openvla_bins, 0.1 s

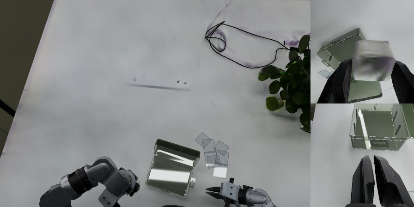R 190 311 929, -85 2 53, 25 -87 42, 5. L -79 250 837, 12 28 95, -72 -64 28, 43. Camera 1057, 2 -42 -91

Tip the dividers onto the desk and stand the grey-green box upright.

128 128 128 128 128 128 13 130 127 130 128 128 128 85
